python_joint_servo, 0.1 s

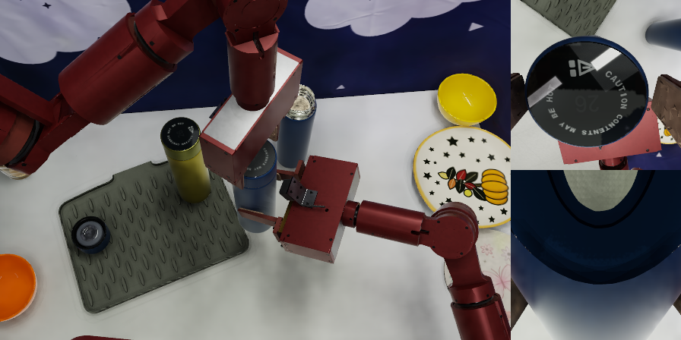R joints 121 -81 -113 -88 77 63 -53, 387 -4 223, 24 93 -27, 97 -25 1, 64. L joints -16 111 141 42 -75 -123 53, 389 1 344, 0 0 -100, 89 -46 0, 74. Camera 80 -32 962, 42 4 -91, 9 -100 0
right.servo_j([2.118, -1.409, -1.968, -1.541, 1.352, 1.107, -0.923])
right.gripper.move(0.064)
left.servo_j([-0.283, 1.942, 2.461, 0.727, -1.306, -2.146, 0.933])
left.gripper.move(0.074)

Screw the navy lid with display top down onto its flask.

right.servo_j([2.113, -1.412, -1.966, -1.560, 1.339, 1.102, -0.905])
right.gripper.move(0.023)
left.servo_j([-0.283, 1.942, 2.461, 0.727, -1.306, -2.146, 0.930])
